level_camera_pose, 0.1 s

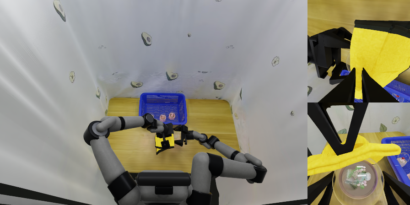R 102 1134 449, -96 26 8, 8 1 100, 76. L 86 1083 434, 43 90 2, -90 43 -6, 8. Camera 1293, -1 85 52, 100 1 0
R526783362404526508508501600076 L521771358543590502410543494008

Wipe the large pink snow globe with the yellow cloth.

R525783362404526508508501600035 L521772357543590502410543494000
